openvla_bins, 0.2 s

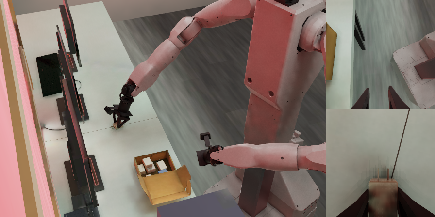R -241 81 2251, -36 83 43, -53 -56 63, 34. L 184 220 1920, -16 15 97, 97 -17 19, 23. Base. Head -44 60. Camera 1548, 0 -76 -65

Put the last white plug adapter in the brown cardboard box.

128 128 128 128 128 128 80 128 128 128 128 128 128 69 128 128 128 128 128
